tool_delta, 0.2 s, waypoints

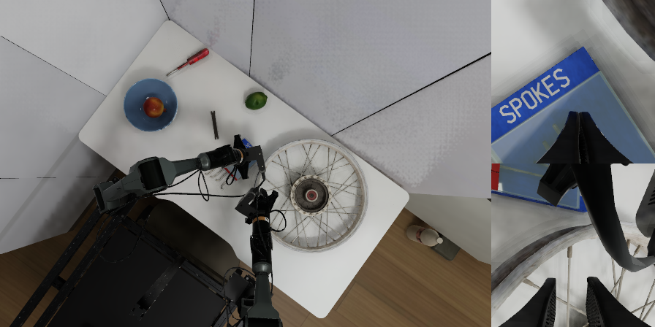R 57 1234 -44, 3 77 64, 57 -54 62, 19. L 13 1339 93, 32 95 6, 18 0 -98, 0. Camera 1371, 0 100 5, 100 0 0

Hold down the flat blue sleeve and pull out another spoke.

R527478507513497458499 L492498517500499499500
